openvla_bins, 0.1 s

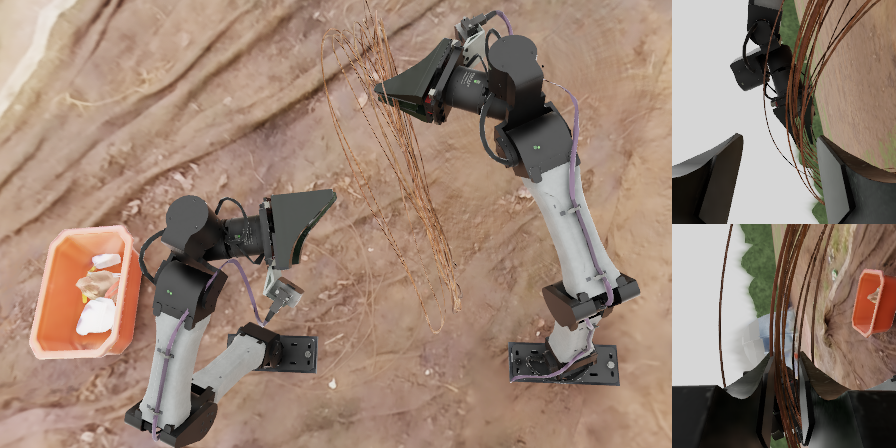R 75 -196 820, -86 -35 38, 26 34 90, 18. L -14 -33 788, 99 -13 -9, 9 -1 100, 61. Camera 1575, -18 -26 -95

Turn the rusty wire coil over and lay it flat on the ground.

129 120 135 142 126 123 0 128 128 128 128 128 128 180
